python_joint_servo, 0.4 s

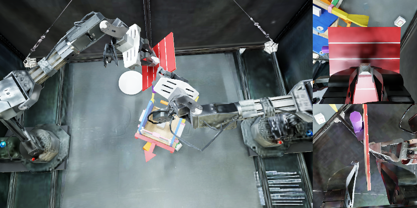R joints 3 -1 3 -61 74 -47, 164 -47 339, 82 30 -49, 11 76 65, 34. L joints 35 14 -26 -24 75 -147, 220 -11 315, -11 -57 -81, 99 -2 -12, 20. Camera -160 -4 981, 32 -1 -95, -7 -100 -1
right.servo_j([0.048, -0.019, 0.048, -1.057, 1.299, -0.823])
right.gripper.move(0.034)
left.servo_j([0.610, 0.249, -0.461, -0.423, 1.309, -2.571])
left.gripper.move(0.020)

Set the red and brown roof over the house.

right.servo_j([0.084, -0.034, 0.040, -1.052, 1.343, -0.826])
right.gripper.move(0.036)
left.servo_j([0.610, 0.249, -0.461, -0.424, 1.307, -2.571])
left.gripper.move(0.000)
